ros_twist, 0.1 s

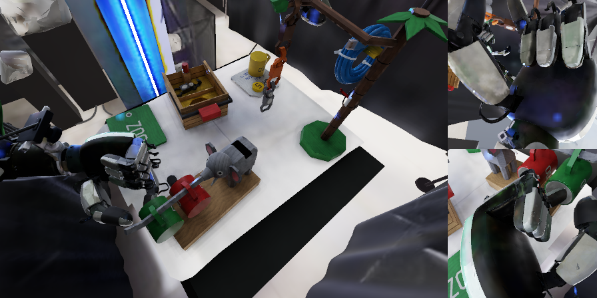R 525 -236 76, 97 -5 -22, -2 -99 17, 17, tips 15 92 76, 16 49 80, 15 73 13, 34 72 4, 50 73 -9. L 451 211 217, 48 -47 -74, 43 -61 66, 31, tips 35 -104 68, 35 -45 70, 19 -73 9, 32 -72 -5, 47 -70 -19. Camera 668 -182 402, -41 33 -85, 60 80 2

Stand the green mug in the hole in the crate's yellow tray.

right_twist: {linear: {x: 0.027, y: 0.000, z: -0.006}, angular: {x: 0.00, y: 0.00, z: 0.00}}
right_gripper: {position: 0.014}
right_thumb: {thumb_x: 0.000, thumb_y: 0.000, thumb_z: 0.000}
right_index: {index_x: 0.000, index_y: 0.000, index_z: 0.000}
right_middle: {middle_x: 0.000, middle_y: 0.000, middle_z: 0.000}
right_ring: {ring_x: 0.000, ring_y: 0.000, ring_z: 0.000}
right_little: {little_x: 0.000, little_y: 0.000, little_z: 0.000}
left_twist: {linear: {x: 0.000, y: 0.000, z: 0.000}, angular: {x: 0.00, y: 0.00, z: 0.00}}
left_gripper: {position: 0.037}
left_thumb: {thumb_x: 0.000, thumb_y: 0.000, thumb_z: 0.000}
left_index: {index_x: 0.000, index_y: 0.000, index_z: 0.000}
left_middle: {middle_x: 0.000, middle_y: 0.000, middle_z: 0.000}
left_ring: {ring_x: 0.000, ring_y: 0.000, ring_z: 0.000}
left_little: {little_x: 0.000, little_y: 0.000, little_z: 0.000}
